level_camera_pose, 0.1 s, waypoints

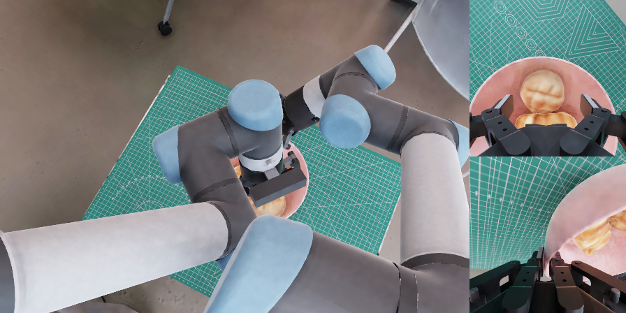R 50 861 357, -66 74 -12, 0 -16 -99, 7. L 58 843 222, 10 97 -21, -91 1 -41, 85. Camera 951, 0 94 34, 100 0 0
R512715339434574488500484401007 L515711306510597479409501459085

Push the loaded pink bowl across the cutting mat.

R513715339434574488500484401000 L510702306518593466407505464085
